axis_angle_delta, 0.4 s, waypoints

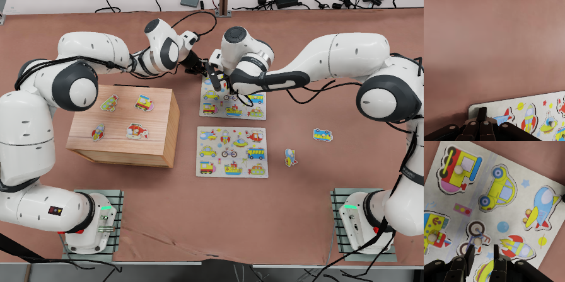R 519 -27 45, 2 0 -100, 95 33 2, 29. L 616 88 20, -1 -51 -86, -1 -86 51, 0. Camera -52 39 1041, 31 2 -95, 0 -100 -2

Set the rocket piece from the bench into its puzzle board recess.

right position: 2.4 -9.9 2.8; rotation: -0.01 0.10 -1.00 15.6; gripper: 3.0
left position: -0.2 0.1 -1.6; rotation: 0.95 0.27 -0.15 0.7; gripper: 0.0
